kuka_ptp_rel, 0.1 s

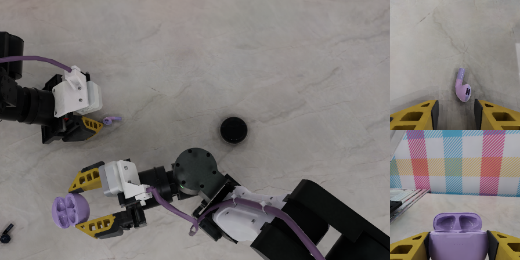R joints 44 137 66 77 -56 6, 275 156 118, -18 98 6, 98 18 -1, 49. L joints -5 134 97 -45 45 76, 448 148 20, 2 -71 -70, -100 -7 5, 31. Camera 180 -3 780, 28 -3 -96, -10 -100 0

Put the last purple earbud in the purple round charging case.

R: GRIP(7.5)
L: PTP_REL {A1 0.00, A2 -0.04, A3 -0.01, A4 0.11, A5 -0.15, A6 -0.06}
L: GRIP(32.2)
